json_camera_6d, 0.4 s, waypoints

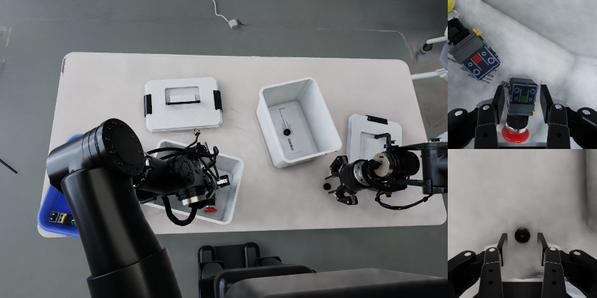R 325 110 870, -17 30 94, -10 -95 29, 40. L -47 110 821, 9 16 98, 97 -25 -4, 43. Camera 865, 8 -30 -95
{"right": {"position": [0.325, 0.110, 0.870], "rotation": [-0.981, 0.044, -0.189, -0.098, -0.953, 0.285], "gripper": 0.040}, "left": {"position": [-0.047, 0.110, 0.821], "rotation": [-0.239, -0.955, 0.173, 0.967, -0.250, -0.044], "gripper": 0.043}}

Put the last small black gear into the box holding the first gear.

{"right": {"position": [0.323, 0.115, 0.883], "rotation": [-0.980, 0.043, -0.193, -0.098, -0.954, 0.284], "gripper": 0.041}, "left": {"position": [-0.067, 0.091, 0.742], "rotation": [-0.242, -0.955, 0.170, 0.966, -0.253, -0.045], "gripper": 0.043}}
